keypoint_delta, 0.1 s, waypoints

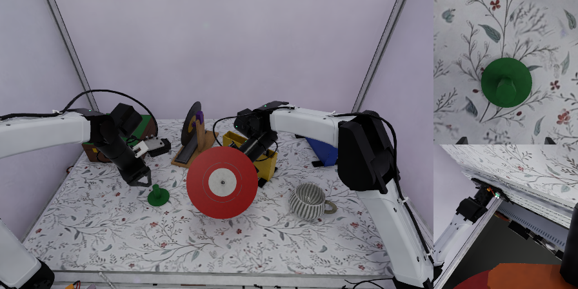R -1 493 430, -74 38 -56, 66 59 -47, 20. L -226 540 482, 25 95 17, 56 0 -83, 53. Camera 654, -1 65 76, 100 2 0

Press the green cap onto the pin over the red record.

R498500497513511492487488511 L510520509503500499497500506
